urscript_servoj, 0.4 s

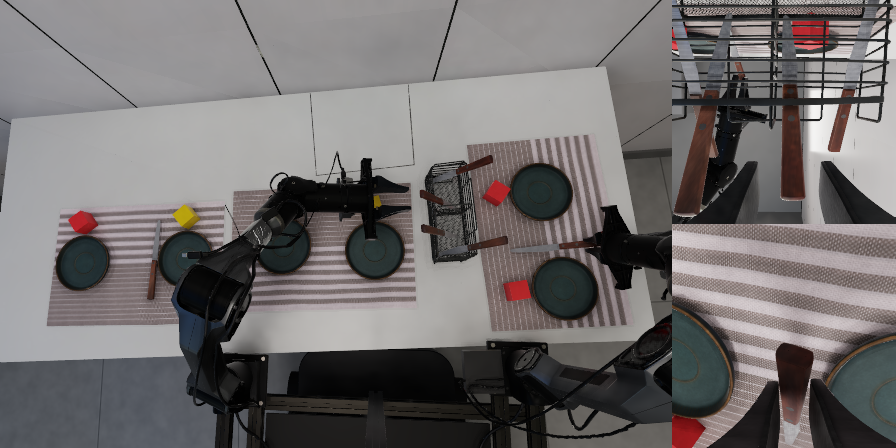R joints -43 98 -49 21 43 22, 246 -473 83, 24 11 -97, -96 -14 -25, 15. L joints -25 122 -77 -92 59 -53, 349 -76 172, -1 -95 -32, 100 0 -2, 33. Camera 146 -9 979, 20 8 -98, -5 -99 -9
servoj([-0.7587, 1.7083, -0.8525, 0.3623, 0.7422, 0.3802]) # right
rq_move(216) # right
servoj([-0.4296, 2.1332, -1.3368, -1.6052, 1.0230, -0.9210]) # left
rq_move(170) # left

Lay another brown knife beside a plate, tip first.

rq_move(231) # right
servoj([-0.4291, 2.1290, -1.3500, -1.6119, 1.0401, -0.9183]) # left
rq_move(168) # left
